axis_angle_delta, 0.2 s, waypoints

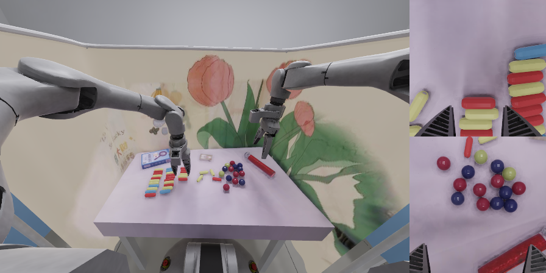R 431 -245 205, 0 8 -100, 100 0 0, 119. L 391 161 64, 6 0 -100, -5 100 0, 60. Base. Camera -122 25 579, 88 2 -48, 3 -100 1

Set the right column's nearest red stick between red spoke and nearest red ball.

right position: 0.0 0.0 0.0; rotation: -0.43 -0.90 0.04 0.1
left position: 0.0 0.1 -2.0; rotation: 0.25 0.44 -0.86 0.1; gripper: 6.0
base: 0.0 0.0 0.0
